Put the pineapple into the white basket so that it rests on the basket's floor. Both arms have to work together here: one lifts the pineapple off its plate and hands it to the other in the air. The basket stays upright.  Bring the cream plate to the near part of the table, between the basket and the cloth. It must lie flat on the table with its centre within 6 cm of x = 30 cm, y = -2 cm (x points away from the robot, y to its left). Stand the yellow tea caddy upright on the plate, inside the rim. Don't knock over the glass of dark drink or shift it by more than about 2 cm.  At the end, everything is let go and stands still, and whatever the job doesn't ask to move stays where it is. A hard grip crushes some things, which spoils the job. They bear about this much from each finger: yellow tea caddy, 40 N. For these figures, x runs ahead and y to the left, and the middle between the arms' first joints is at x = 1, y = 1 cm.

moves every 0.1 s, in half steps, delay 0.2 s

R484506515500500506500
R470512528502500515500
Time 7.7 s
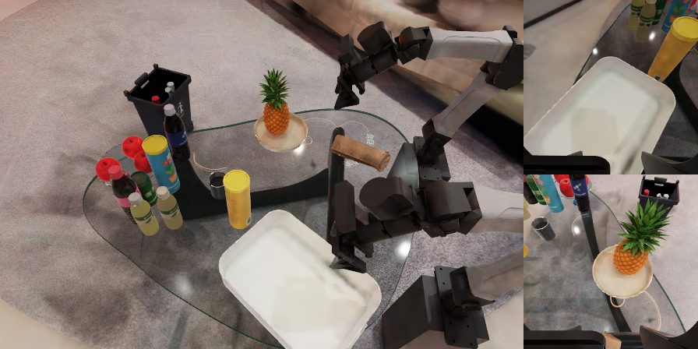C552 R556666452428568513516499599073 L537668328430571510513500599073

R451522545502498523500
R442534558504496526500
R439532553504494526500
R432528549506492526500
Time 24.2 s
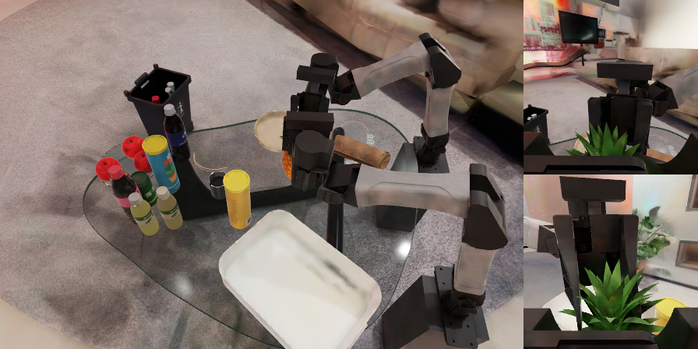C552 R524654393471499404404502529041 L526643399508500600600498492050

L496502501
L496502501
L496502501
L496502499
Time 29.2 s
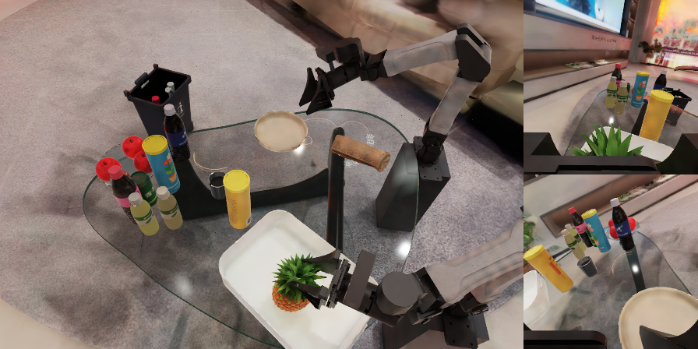C552 R533678456410534472484535592072 L516669317411503545544487589044

R508584593476556455500 L525502539494532509490
R509578595478558457500 L525502539492532506490
R513576588479556460500 L525502539493532504490
R514566567482544466500 L525504539493532504490
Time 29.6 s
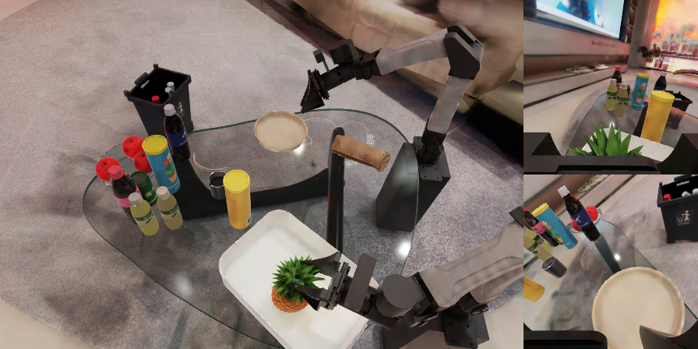C552 R533688470413549492514541590072 L516670317411499545545489589043

R516564560481540470500 L525504539493532504490
R515560553482538473500 L526504537493532504490
R513556553482536473500 L524504535495528503490
R513554547484534475500 L523504531496526501490
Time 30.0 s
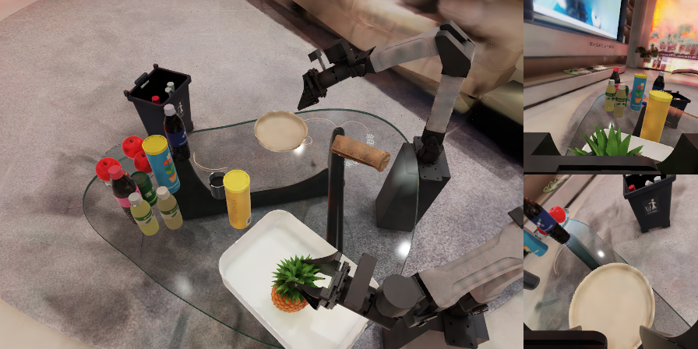C552 R534694478418557504533541585072 L516670318412498548548491588043

R513548538485528480500 L520506528499522498490
R514546533485524480500 L516506525499518496490
R513544530486524482500 L514506520501514496490
R513544532486524482500 L512506517503512495490
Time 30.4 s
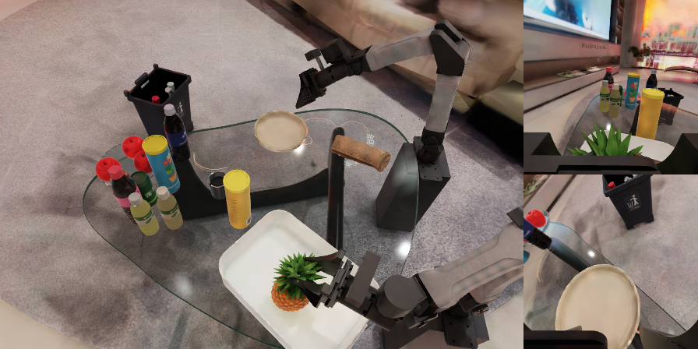C552 R534696482422561510542541581072 L517670319415497552552494585043

R513544532486524482500 L509506515504508493490
R513544532486524482500 L508506510504506493490
R514542528485520484500 L504506507506504493490
R513540522487518484500 L503506505506502493490
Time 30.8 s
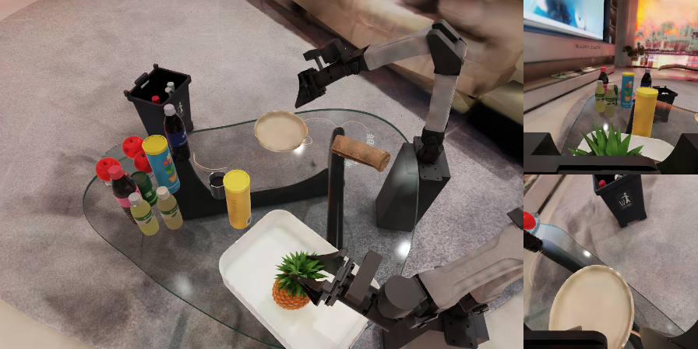C552 R534698485425564513548540578072 L518670321417497556556496583043

R512538517487516486500 L503504505505502495490
R511536515486514488500 L501504502503500495490
R511534513486512488500 L500504500
R511534513488512489500
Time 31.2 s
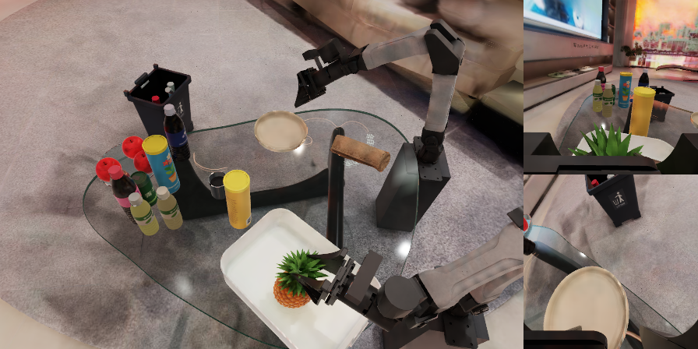C552 R534698486426566515550540577072 L519670321418497557557494582043

R512530511490510489500
R509520504493508494500
R503506503497504497500
hold
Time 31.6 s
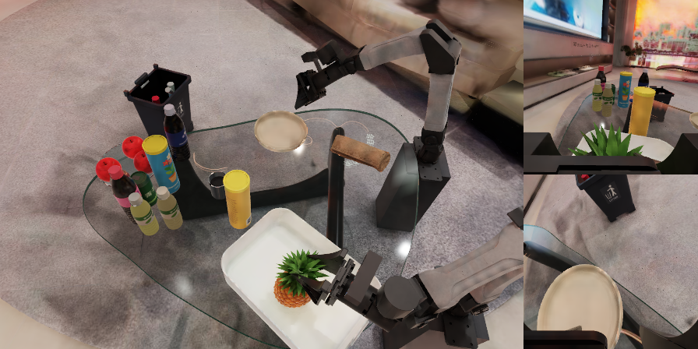C552 R536703488430570515556540572072 L519670321418498556556493582043

R498496501
hold
hold
hold
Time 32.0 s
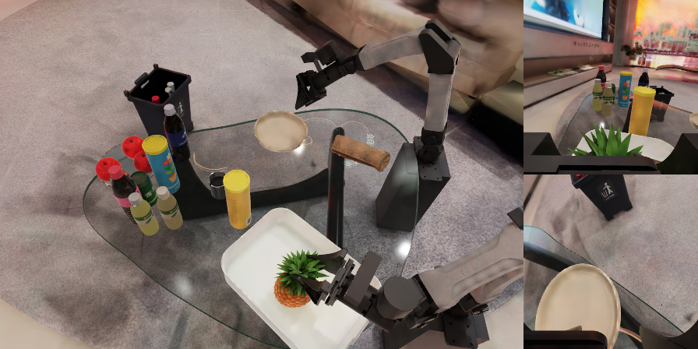C552 R536703488430570515557541571072 L518670321417498556556493582043

R496504501500500500470 L499502496502500499490
R491510502500500500470 L498500491504500499490
R491512502500500500482 L496500491507500498490
R489512503 L494500490509502498490
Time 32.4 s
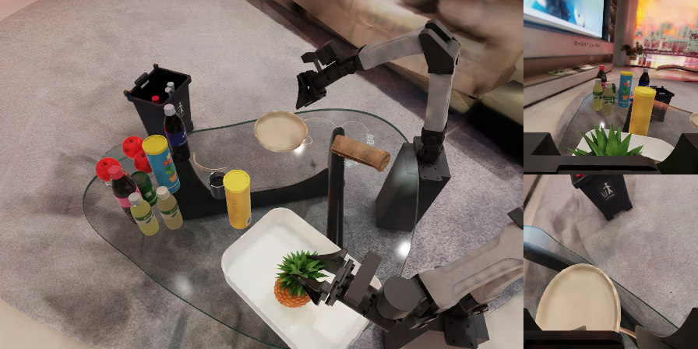C552 R536703488431571515557541571040 L519670321417498556556492582043

R485508502 L493500488509502498490
R483506504 L493498488508504500490
R480504505503498505500 L493498488508504502490
R479504503505498505500 L493498488508506502490
